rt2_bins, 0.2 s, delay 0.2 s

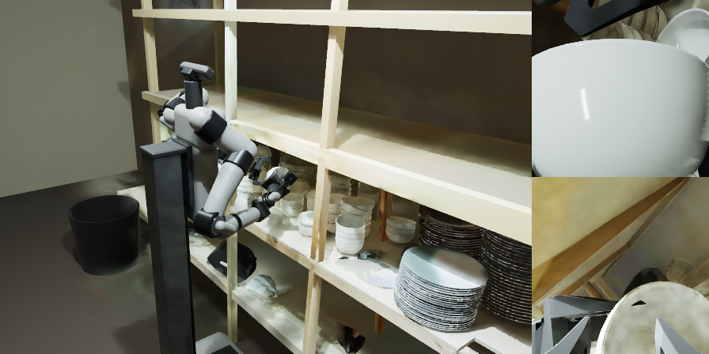R 348 -9 267, 68 63 38, 68 -35 -65, 34. L 372 59 230, 54 -77 -34, -53 0 -85, 85. Camera -761 -1414 906, 56 75 -34, 80 -60 0

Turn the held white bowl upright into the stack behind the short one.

0 127 129 129 129 128 128 154 128 128 128 128 128 128 129
